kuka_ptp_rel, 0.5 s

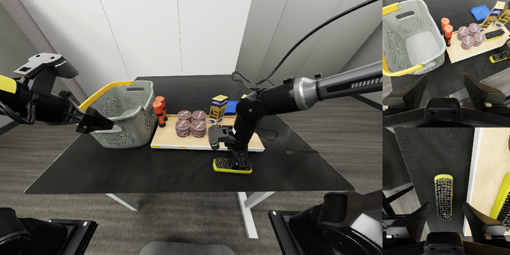R joints 40 88 -47 -5 51 -43, 205 -184 66, 0 -2 -100, 99 -11 0, 79. L joints -24 51 -46 4 52 -6, 222 222 251, 55 -24 -80, -41 -91 0, 83. Camera -22 -24 439, 73 -2 -68, -4 -100 -1

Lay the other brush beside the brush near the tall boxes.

R: PTP_REL {A1 -0.29, A2 -0.14, A3 -0.24, A4 -0.04, A5 0.36, A6 -0.27}
R: GRIP(79.3)
L: GRIP(84.1)
